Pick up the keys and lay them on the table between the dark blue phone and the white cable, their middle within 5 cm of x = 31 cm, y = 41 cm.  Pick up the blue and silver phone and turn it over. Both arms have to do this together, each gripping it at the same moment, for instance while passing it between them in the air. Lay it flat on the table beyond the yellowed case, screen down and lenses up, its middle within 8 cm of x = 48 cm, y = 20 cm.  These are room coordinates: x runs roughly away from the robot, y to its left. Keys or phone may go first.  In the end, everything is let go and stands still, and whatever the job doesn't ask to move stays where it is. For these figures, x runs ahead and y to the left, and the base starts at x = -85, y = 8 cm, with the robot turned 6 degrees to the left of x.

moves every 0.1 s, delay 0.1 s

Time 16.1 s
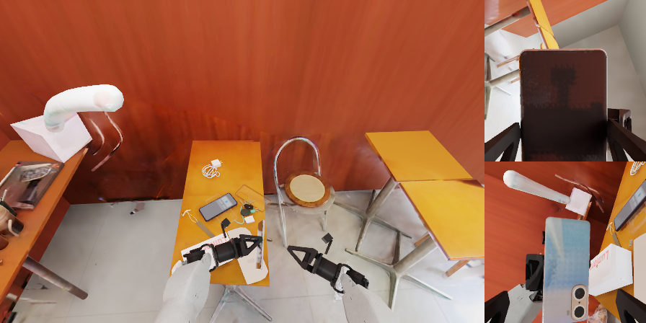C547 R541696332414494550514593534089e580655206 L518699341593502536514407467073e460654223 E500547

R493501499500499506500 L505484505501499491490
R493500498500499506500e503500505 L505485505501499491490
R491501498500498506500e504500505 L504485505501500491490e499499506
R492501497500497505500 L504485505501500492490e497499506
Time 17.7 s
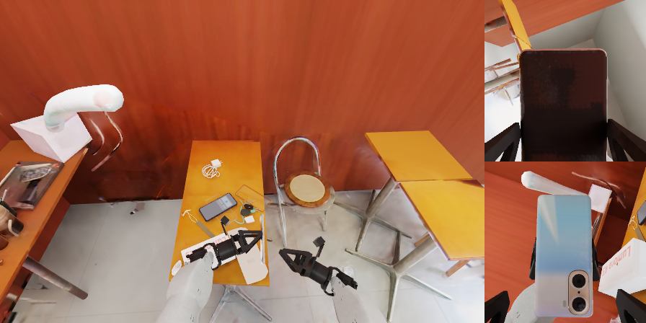C547 R535697331413484547501594535089e579655210 L519693343592487536500406466073e461654226 E500547

hold
R496499502
R491499505
R481497510499500500500
R476496512
R478495509
R480497505
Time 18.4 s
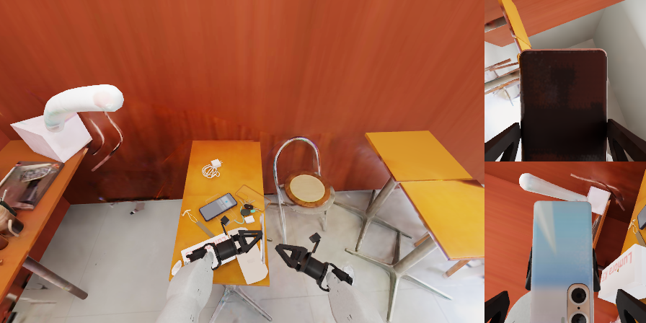C547 R531695335414484548502594535089e577655211 L519693343592487536500406466073e461654226 E500547

R483500503498500500500
R484501503
R487500502
R488499501
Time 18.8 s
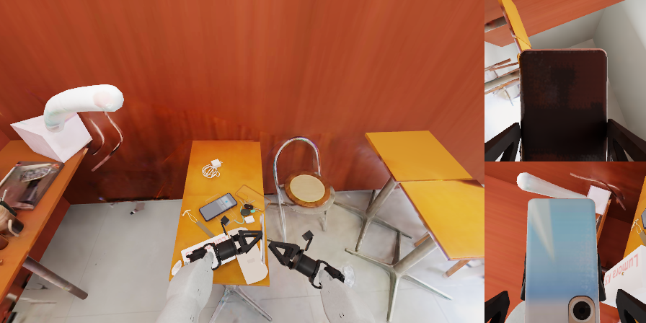C547 R525695336414484548502594533089e574655212 L519693343592487536500406466073e461654226 E500547

R489500500e501500502
R489501499e502500501
R490501499
R496501500
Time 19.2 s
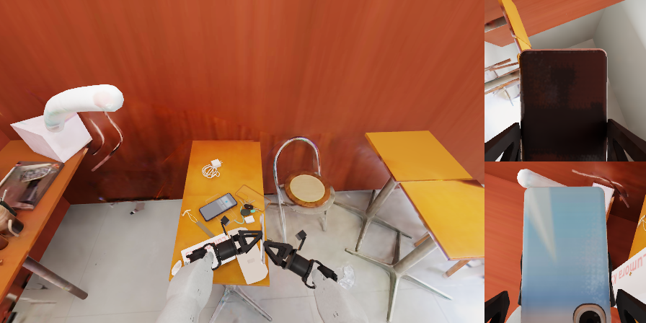C547 R520694336413484547501594533089e573655213 L519693343592487536500406466073e461654226 E500547

R497501501500500500494
R495501501500500500494
R496501501500500500479
R497500500500500500483
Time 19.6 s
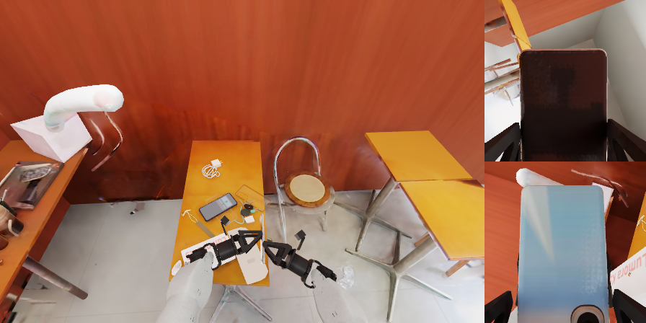C547 R520695336413485547502594533075e573655213 L519693343592487536500406466073e461654226 E500547

R497500500500500500492
R497501499500500500493
R497500499500500500493
R497501499500500500493
R498500499500500500485
hold
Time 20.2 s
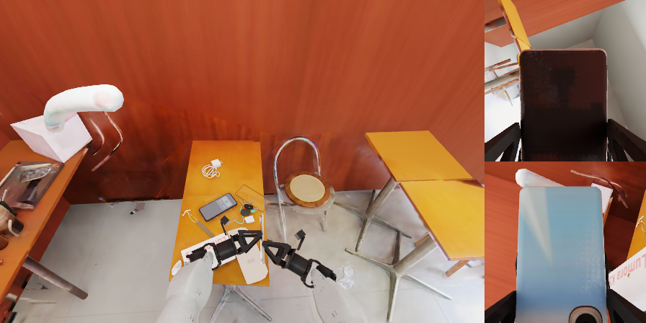C547 R520695337413485548502594533074e572655213 L519693343592487536500406466073e461654226 E500547

hold
hold
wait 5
R500501500500500500508
hold
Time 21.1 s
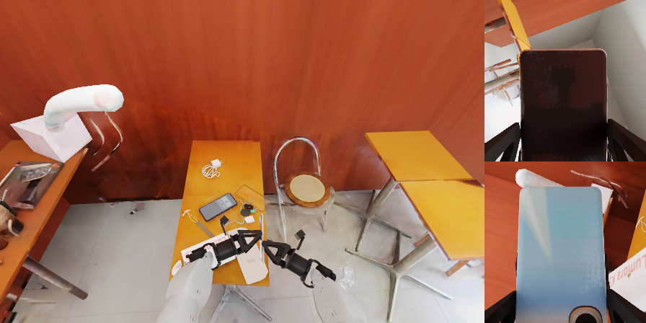C547 R520695337413485548502594533074e572655213 L519693343592487537500406466073e460654226 E500547

hold
hold
hold
R500500500500500500514
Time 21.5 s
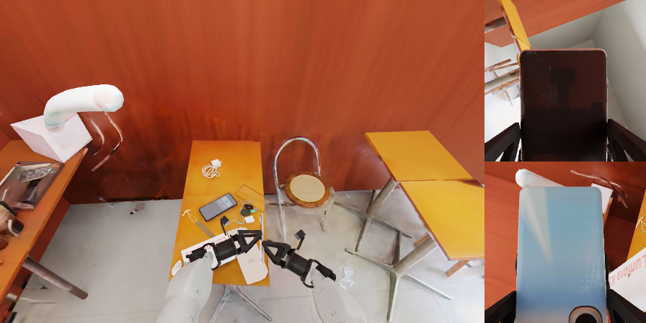C547 R520695337413485548502594533074e572655213 L519693343592487537500406466073e460654226 E500547

R500500500500500500508
R499500500
R499500500
R498500500500500500494
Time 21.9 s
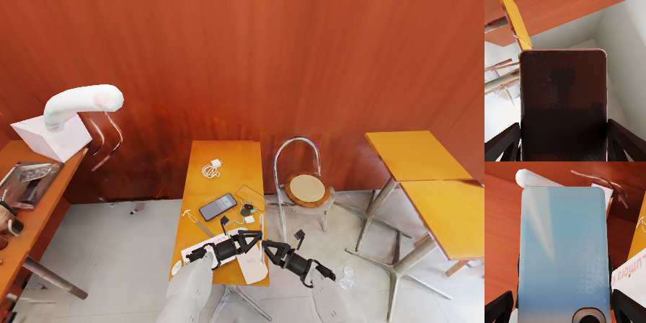C547 R520695337413485548501594533082e572655213 L519694343592488537501406466073e460654226 E500547

R497501500500500500494
R498501500500500500484
R499500500500500500487
R499500500500500501484
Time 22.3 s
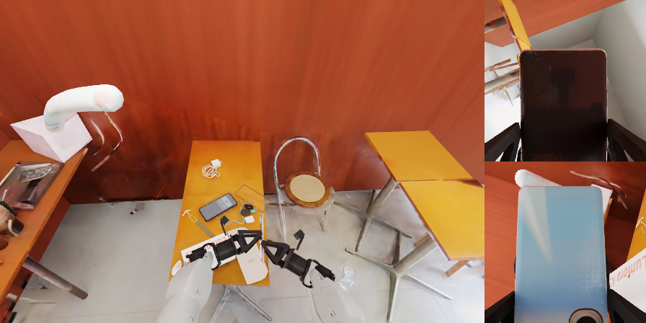C547 R519695337414485548502594533074e572655213 L519693343592487537500406466073e460654226 E500547

R499500500500500501485e505500501
R499500500500500500485e505500501
hold
hold
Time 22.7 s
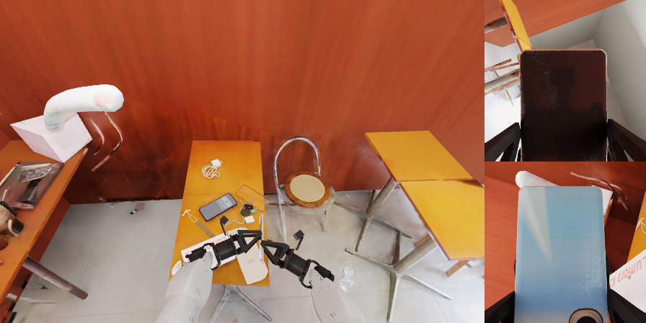C547 R519695337414484549502594533074e572655213 L519693343592488537501406466073e460654226 E500547

hold
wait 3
L500500500500500500514
hold
hold
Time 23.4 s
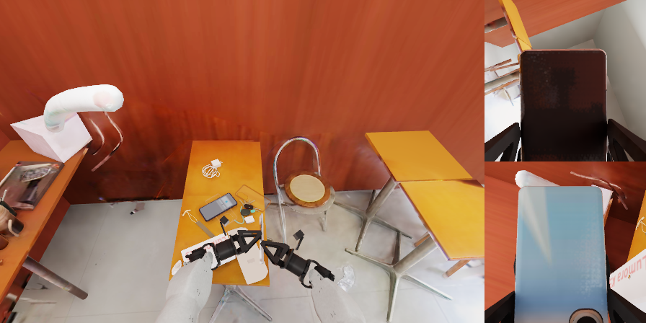C547 R518696336413485548502595532074e573655213 L518693343592486537500406466083e460654226 E500547

R502498501 L500503500500500501491
R503498502 L500503499500500501489
R502499502 L500502499500500501493
hold
